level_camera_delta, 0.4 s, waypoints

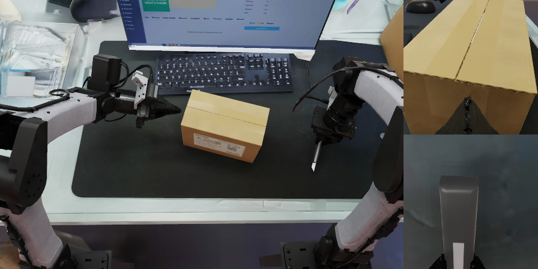R 329 780 312, -6 98 -18, 94 -1 -34, 15. L -57 685 353, 98 20 -7, -8 0 -100, 0. Camera 813, 1 92 39, 100 -1 0

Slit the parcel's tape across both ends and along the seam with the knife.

R500514500501500500485 L500499501501500500500
